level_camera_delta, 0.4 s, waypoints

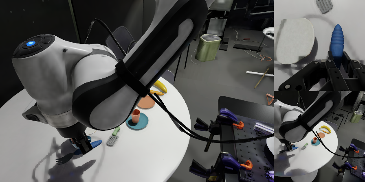R -161 437 286, 2 99 11, 61 7 -79, 22. Camera 533, 0 60 80, 100 0 0

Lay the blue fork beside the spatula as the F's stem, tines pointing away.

R578512513509576491478
